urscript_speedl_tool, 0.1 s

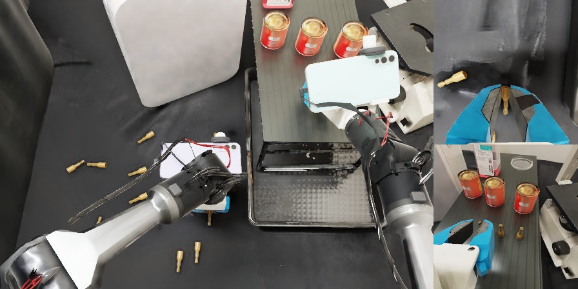R 218 678 435, -9 56 82, 99 0 11, 18. L -1 870 218, 2 99 10, 100 -1 -4, 11. Camera 886, 1 92 40, 100 -2 0

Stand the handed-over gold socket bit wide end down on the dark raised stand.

speedl(in_tool([-0.041, -0.039, -0.099, 0.54, -0.13, 0.21]), a=5) # right
rq_move(221) # right
speedl(in_tool([0.003, -0.016, -0.136, -0.39, 0.34, -0.22]), a=5) # left
rq_move(255) # left
